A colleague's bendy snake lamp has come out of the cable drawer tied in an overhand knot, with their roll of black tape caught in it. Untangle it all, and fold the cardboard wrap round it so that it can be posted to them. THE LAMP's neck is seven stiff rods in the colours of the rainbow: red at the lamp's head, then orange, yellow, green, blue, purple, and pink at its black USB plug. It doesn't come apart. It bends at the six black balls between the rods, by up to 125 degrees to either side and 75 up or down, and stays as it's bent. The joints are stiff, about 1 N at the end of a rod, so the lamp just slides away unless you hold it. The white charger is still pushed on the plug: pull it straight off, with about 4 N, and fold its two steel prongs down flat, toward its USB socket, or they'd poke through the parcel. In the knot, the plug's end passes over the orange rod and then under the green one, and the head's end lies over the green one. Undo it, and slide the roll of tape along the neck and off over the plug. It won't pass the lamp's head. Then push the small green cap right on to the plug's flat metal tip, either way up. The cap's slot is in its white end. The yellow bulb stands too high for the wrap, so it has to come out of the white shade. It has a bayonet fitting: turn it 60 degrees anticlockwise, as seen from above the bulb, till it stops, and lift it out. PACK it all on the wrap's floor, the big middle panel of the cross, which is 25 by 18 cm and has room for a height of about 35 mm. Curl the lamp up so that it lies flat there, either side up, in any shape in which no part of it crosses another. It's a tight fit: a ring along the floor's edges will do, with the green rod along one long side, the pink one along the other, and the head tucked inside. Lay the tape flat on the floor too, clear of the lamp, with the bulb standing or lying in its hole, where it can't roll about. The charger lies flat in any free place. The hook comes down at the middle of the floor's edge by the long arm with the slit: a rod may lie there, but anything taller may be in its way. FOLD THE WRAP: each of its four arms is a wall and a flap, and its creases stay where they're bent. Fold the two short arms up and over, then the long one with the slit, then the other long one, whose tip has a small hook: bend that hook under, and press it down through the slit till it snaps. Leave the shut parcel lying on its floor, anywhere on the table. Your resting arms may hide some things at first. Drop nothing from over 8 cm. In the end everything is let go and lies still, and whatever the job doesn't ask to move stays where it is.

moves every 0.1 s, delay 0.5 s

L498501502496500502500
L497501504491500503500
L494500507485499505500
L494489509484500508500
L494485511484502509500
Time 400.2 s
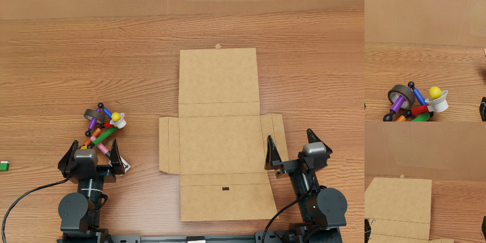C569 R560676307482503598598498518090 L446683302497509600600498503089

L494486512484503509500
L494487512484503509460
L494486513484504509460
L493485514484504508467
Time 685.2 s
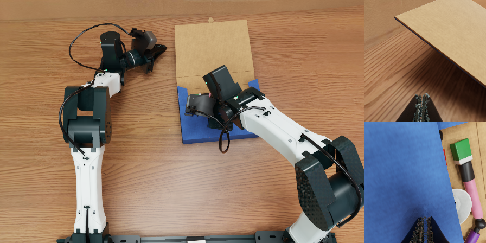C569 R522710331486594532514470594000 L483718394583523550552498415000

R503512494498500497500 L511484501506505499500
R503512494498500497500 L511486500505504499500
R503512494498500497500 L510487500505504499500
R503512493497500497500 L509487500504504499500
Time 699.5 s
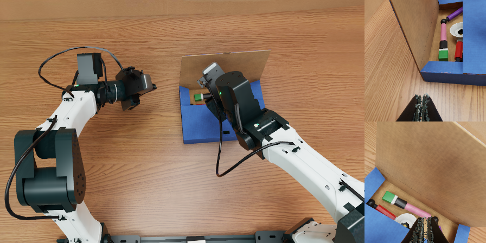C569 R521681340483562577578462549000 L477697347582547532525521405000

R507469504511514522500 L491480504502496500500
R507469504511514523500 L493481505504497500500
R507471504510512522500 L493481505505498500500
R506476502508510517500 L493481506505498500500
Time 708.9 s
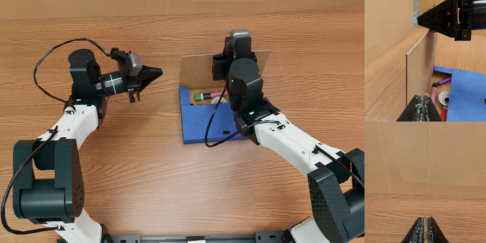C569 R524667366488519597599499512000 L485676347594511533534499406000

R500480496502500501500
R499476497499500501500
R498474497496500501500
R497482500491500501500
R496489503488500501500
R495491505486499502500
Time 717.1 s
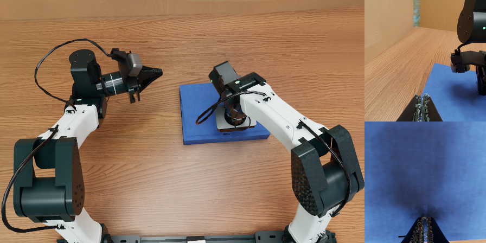C569 R532710322504600503599495510000 L485677347594512533534498406000

R522467500505498503505
R523468498505498502511
R527467494503497502511
R531462494504498502512
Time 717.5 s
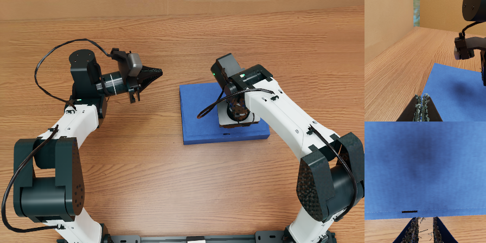C569 R533701322504600503599496510008 L485677347594512533534498406000

R528460498507498503507
R516467503508497503500
R508474507508497503500
R503480507507498502500
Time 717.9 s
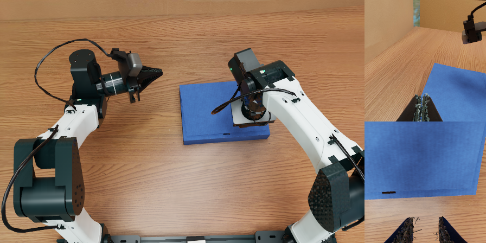C569 R541694319505600501599495509020 L485677347594512533534498406000

R502482507507499502500
R502482507507499502500
R502482507507499502500
R502482507507499502500
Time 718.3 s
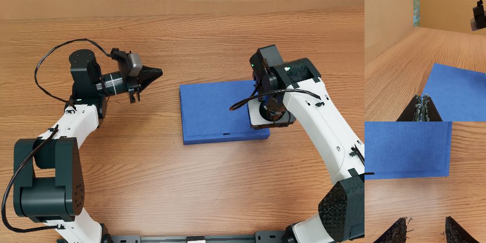C569 R549688316505600500599495510029 L485677347594512533534498406000

R502482507507500502500
R502482507507500502500
R503485506506500502500
R503487504505500502500
R503488504505500501500
R502488503505500501500
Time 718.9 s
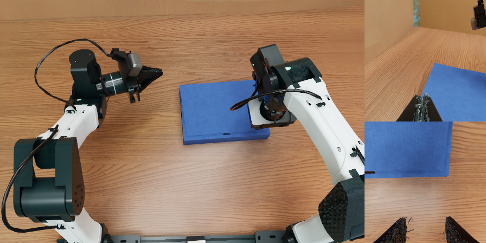C569 R549688316504600500599496511029 L485677347594512533534498406000

R502488503505500501500
R502488503505500501500
R502489504504500501500
R502489504504500501500
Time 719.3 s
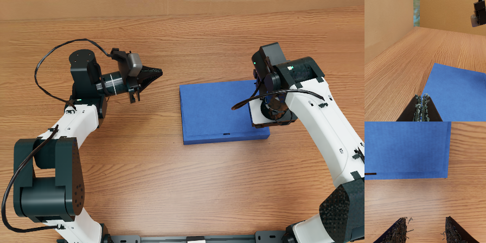C569 R549687316504600502599496511029 L485677347594512533534498406000

R502490504504500501500
R502491503503500501500
R502491503503500501500
R502492503503500501500
R502492503503500501500
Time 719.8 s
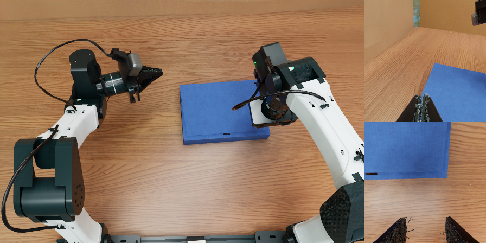C569 R549686316504600503599496511029 L485677347594512533534498406000

R502492502503500501500
R502492502503500501500
R502492502503500501500
R502493502
R502493502
R501494502
R501495502
R501495502
R501496502
R500497502
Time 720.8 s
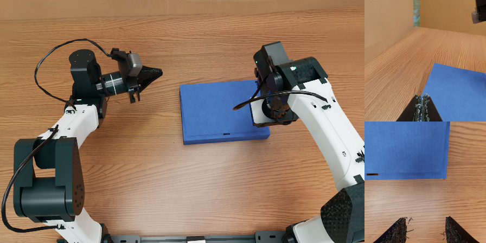C569 R549685317503600504599496511029 L485677347594512533534498406000

R500498501
R500498501
R500498501
R500498501
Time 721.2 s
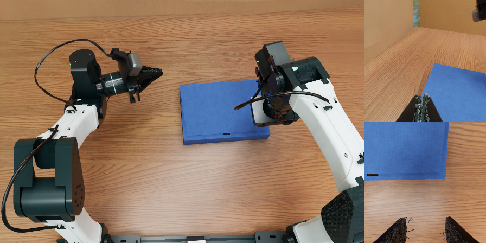C569 R550684317503600505599497511029 L485677347594512533534498406000

R500498501
hold
hold
hold
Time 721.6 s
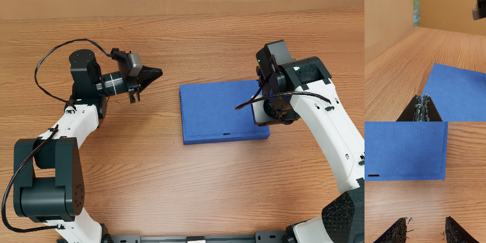C569 R550684317503600506599497511029 L485677347594512533534498406000

done
